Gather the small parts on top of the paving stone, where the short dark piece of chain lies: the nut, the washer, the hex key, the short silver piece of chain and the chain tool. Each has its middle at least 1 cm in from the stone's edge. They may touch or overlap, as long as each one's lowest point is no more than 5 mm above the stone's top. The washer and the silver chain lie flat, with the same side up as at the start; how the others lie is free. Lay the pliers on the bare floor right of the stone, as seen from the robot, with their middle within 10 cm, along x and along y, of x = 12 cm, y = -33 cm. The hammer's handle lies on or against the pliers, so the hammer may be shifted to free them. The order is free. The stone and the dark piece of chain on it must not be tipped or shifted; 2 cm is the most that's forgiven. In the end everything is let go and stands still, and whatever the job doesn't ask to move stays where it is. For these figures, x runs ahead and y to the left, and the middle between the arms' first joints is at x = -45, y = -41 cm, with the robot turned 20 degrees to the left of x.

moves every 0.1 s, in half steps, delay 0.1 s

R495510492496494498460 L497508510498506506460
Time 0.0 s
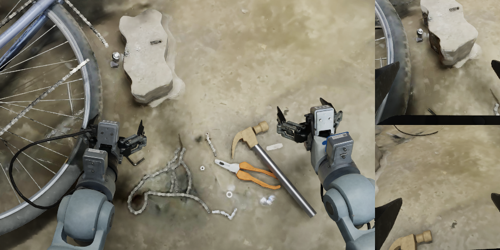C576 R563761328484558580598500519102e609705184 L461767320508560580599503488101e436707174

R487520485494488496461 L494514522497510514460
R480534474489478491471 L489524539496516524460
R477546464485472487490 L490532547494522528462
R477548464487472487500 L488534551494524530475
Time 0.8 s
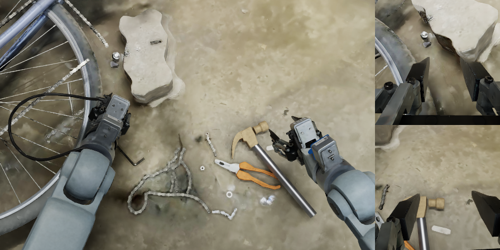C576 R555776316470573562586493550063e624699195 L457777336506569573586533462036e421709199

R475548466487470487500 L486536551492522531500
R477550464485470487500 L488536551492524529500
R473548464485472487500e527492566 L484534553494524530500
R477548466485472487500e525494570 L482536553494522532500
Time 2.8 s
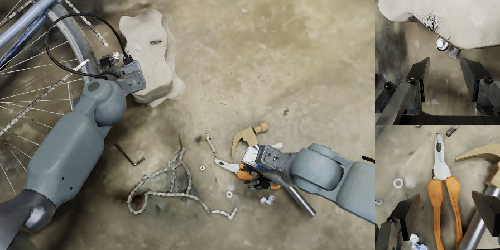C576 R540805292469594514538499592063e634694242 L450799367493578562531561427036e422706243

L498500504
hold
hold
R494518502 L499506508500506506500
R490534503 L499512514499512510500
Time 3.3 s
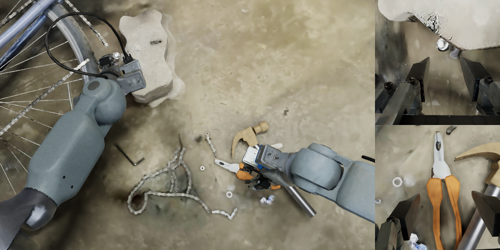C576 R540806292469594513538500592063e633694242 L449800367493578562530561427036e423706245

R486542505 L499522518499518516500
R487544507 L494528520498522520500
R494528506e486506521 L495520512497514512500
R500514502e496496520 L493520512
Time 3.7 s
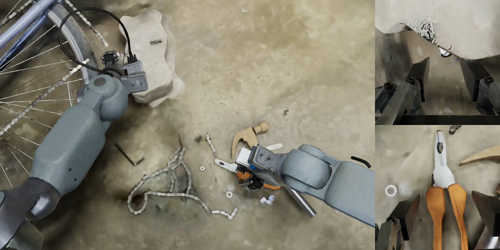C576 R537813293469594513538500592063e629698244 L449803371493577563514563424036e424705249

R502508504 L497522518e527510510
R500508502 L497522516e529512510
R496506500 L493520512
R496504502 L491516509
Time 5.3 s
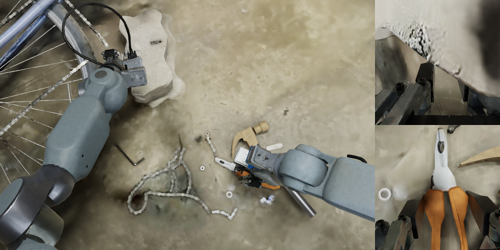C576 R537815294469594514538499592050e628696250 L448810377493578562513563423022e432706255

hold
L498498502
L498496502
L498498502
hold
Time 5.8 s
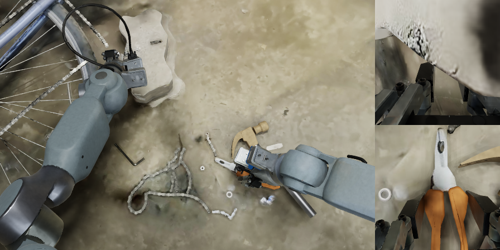C576 R537815294469594514538499592050e628695250 L448810377493577563513563424022e432707254

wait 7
R500496494 L503482486
R501490490 L504464472
R497488482 L509450465
R494488479 L515444461
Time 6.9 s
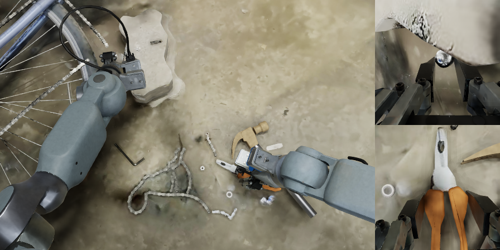C576 R537815292469594514538499592050e629695250 L447806373492578562513563423022e427706251

R489490467e508490505 L519440459
R487490461e508488507 L515440457
R486468473 L517440459e471498456
R485444493 L517440459e477500454
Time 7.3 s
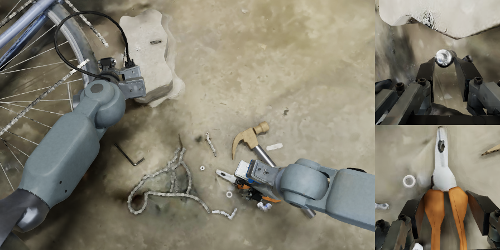C576 R537814285470595513538500592050e631693250 L448795364492578563513563423022e418704243

R486438525502498502490 L519438465
R484440551502496502490 L516434471
R491460567504496502490e498472550 L525430492500500502490
R493480566504496502490e494474554 L534428507e509504511
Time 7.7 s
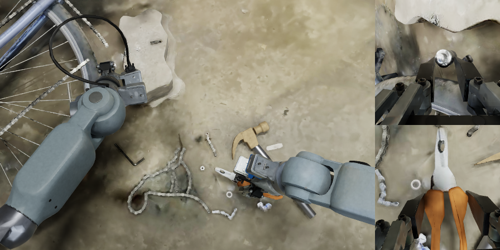C576 R536805288470595511536501593050e633690252 L451783358491578562513563423022e414703237

R502494558 L535428517500502502490e519510514
R499494564504496502490 L542456527498500502490
R496494572502494502490 L549476542496500504490
R499494584e480480555 L547514540
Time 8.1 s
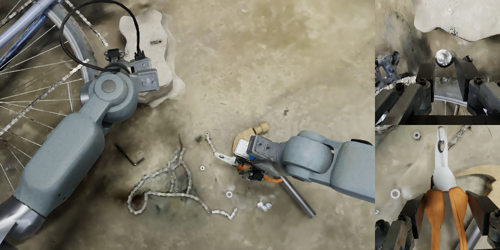C576 R536804298469594510533501594050e631686260 L458772362489579561511562422022e418704241

R497492586504496500490e478478556 L532544533498500504490
R502494582504494500490 L517568517496500504490e568536503
R502494582504494500490 L515568511e573540492
R502494582 L504556498
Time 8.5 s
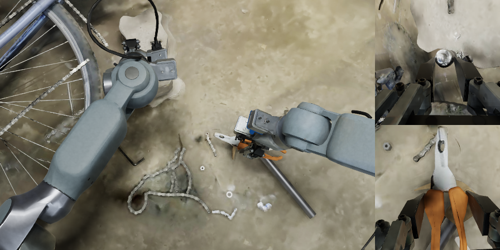C576 R537804312468594509529501596050e627683270 L465780369488579561508562422022e429709247

R500492582504496500490 L494536496
R500494582504494500490e468480548 L496518500
R501494584504494500490e466480548 L502514496e531518486
R503494585 L502508498e533518485
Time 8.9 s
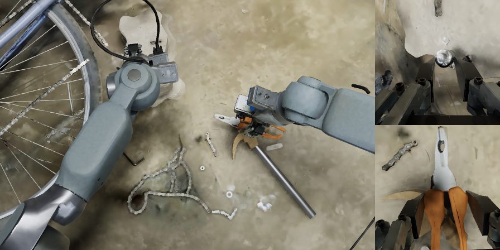C576 R537804325468594508526501597050e621681277 L464786369488579560509561421022e435712245

R504494583502496500490 L504508494
R500502576502494500490 L498502498498498500514
R502508572504496500490 L500502498498500502514
R504508550 L500500500500500500512e521510490
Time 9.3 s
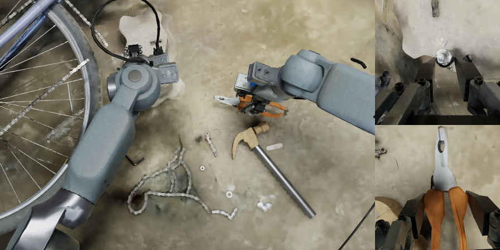C576 R537805339467594507522501598050e614681284 L465787369488580559510560421027e439714243

R503516534 Le525512486
R498520524 L502506494
R495520518
R497516516
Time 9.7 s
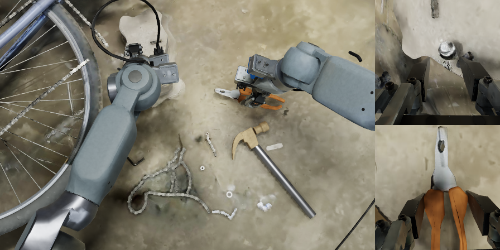C576 R538810344468594507522500598050e608682286 L465787369488580559510560421035e441715242

R497512516
R497506512 Le521510490
R495506508 Le521510490
R493508508 L502502496
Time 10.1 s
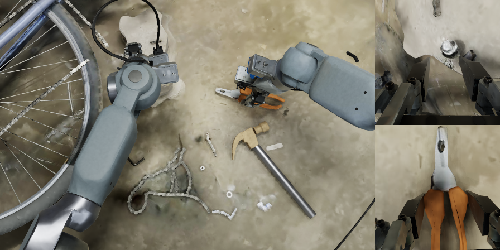C576 R539813345468594507522500598050e605684287 L465787369488580559509560421035e442716242

R494510506
R495508508
R495502508502498500514
R495496508502498500512
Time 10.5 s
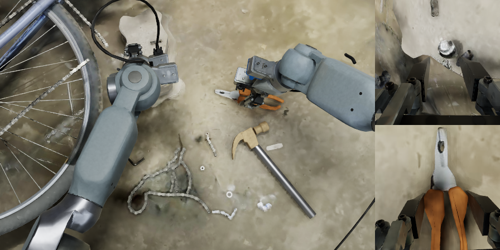C576 R539815345468594507522500598050e603686287 L464787368488580559510560421035e443716241

R495496508502500500510
R495496508
R495496508
R496496506
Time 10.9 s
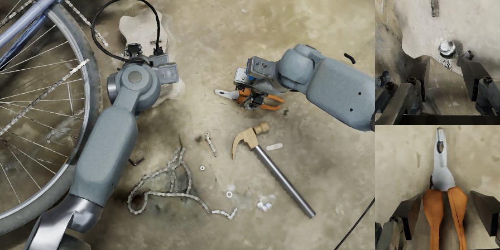C576 R538815346468594507521500598060e603686287 L465787368488580559510560421035e443717241

R498496504
R498498502
hold
hold
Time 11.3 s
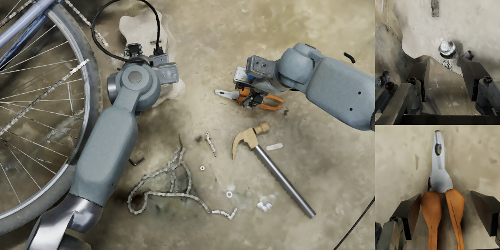C576 R538815346468594508521499598060e604685287 L465787368488580559510560421035e443717240

hold
R502474498 L505482484
R506448496 L511466467
R507436483500498502466 L518466455498500498490
R505438464500498502466 L526476446494500496490
R501458466500498502476 L519486461494502498492e512510471
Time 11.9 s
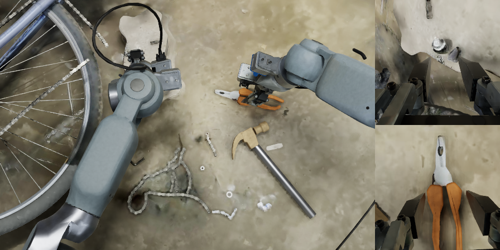C576 R540806344468594508522499598042e611680286 L467782361489581557511558419030e442717236

R497476456500498502492 L521500462492502495500e522512472
R503486440 L530512450489500489500
R508496422 L534518444487500489500
R502500420 L534520444487500489500
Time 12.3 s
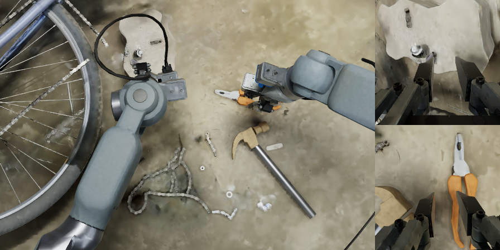C576 R542801335468594508521499598027e620677281 L473783351493585551512552415025e444719231

R502502420 L534524444487500489500
R504502420 L534524444487500491500e522510472
R506502418 L534524444487500491500e524510472
R506502418 L536524445487500489500
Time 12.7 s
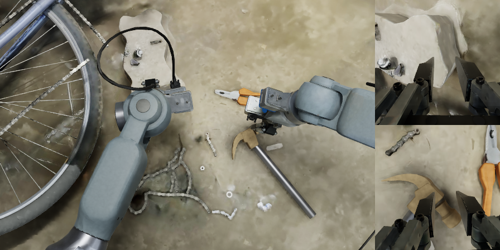C576 R543800321468594508521499598027e628677275 L480788340500590543515542411025e446720226

R506502418 L532524444487500491500
R508504418 L534524444487502491500
R508504418e524488478 L536524445487502489500
R508504420e522486480 L536524445487500489500
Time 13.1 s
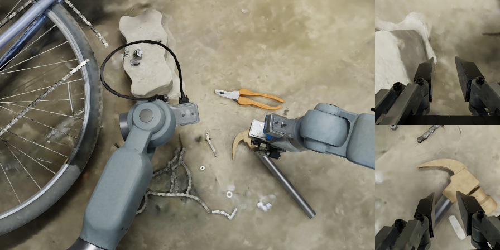C576 R545801306467594508521499598027e634676268 L487793329506594534517532407025e448721221

R506502420 L536524445487500491500
R506500420 L535524442487500491500
R506502418 L535524442485500489500
R508502420 L535524442485500489500
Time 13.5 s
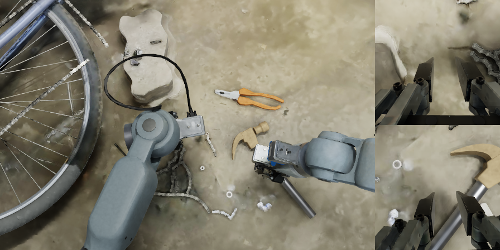C576 R546801292467594508521499598027e638674263 L494797317513596525519522404025e450722217

R508502418 L532524444487500491500
R510502419 L533528440485502491500e493498487
R508502418 L535528441485502491500e491498491
R508502420e511492483 L526530444487500493500
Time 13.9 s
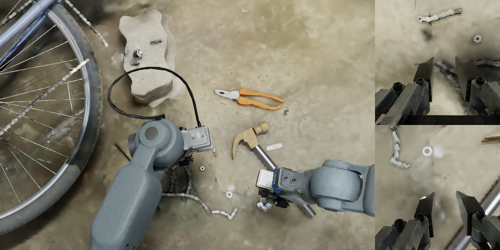C576 R548801277468594508521499598027e642673258 L502802306521597515519511402025e451722214

R506506420e509494487 L528526446487500493500
R508510420 L526524452488500493500
R507524436 L516514473494500496500
R506538450 L505508488e486498505
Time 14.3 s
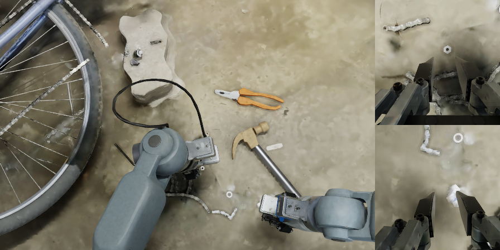C576 R550802263467594508521499598027e643673255 L507806296526596507519502402025e451722211

R506550476 Le481498511
R507556488 L494502500
R510546503
R513534509
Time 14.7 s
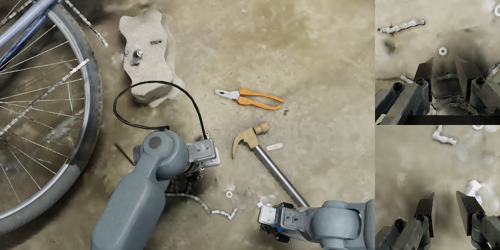C576 R550811259467594508521500598027e641677254 L508807296526596507519502402025e449722212

R515518515
R514508521
R514500525
R516498525
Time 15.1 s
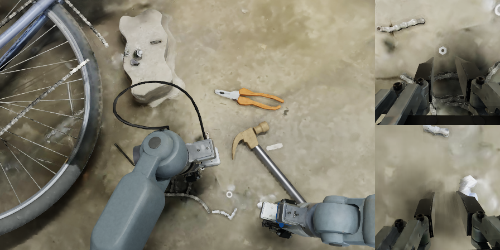C576 R552814262467594507521500598027e640678255 L507807296526596507519502402025e449722212

R499478518
R479456512502498502500
R452462520501490510500 Le491498507
R445484532501484514500 Le491498507
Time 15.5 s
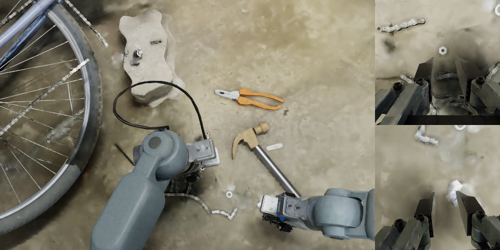C576 R550809266466594507519500598027e641676256 L507807296526596507519502402025e449721212

R466498527503490510500
R478504522504492506500
R474504520501490508500
R472504524501492508500
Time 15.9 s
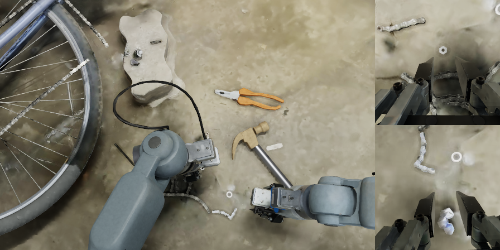C576 R542807270458591505511500599027e638677260 L507807296526596507519502402025e448721212

R482506521502494504500
R485504515500494504500
R485502513500494504500
R489502513502496504500
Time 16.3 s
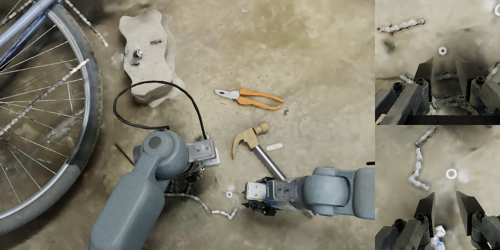C576 R537808274454589503507500600027e636678263 L507807296526596507519502402025e448721212

R489502511
R491502509500496502500
R489502509500496504500
R493502512502496502500
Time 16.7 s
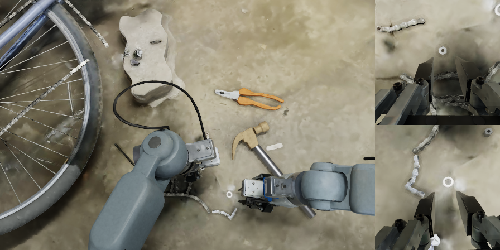C576 R535807276451587502504500600027e635679264 L507807296526596507519502402025e448721212

R498504506
hold
R502502498
R504502498
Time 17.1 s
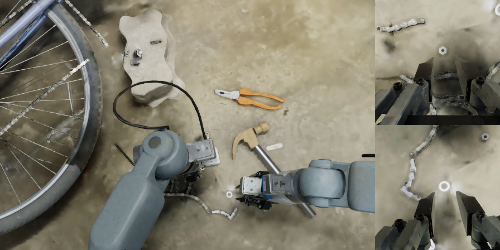C576 R534808277451587502503499600027e634679265 L507807296526596507519502402025e448721212

R504502498
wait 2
L504518502500502500500
L506530502
L508526499
L508520499498504500500
L508518501
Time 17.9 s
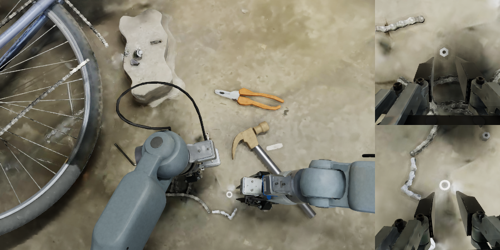C576 R534808277451587502503499600027e634679265 L508811296526596506518502402025e449722213

L508516501
L508516499
L508512501
L506508500
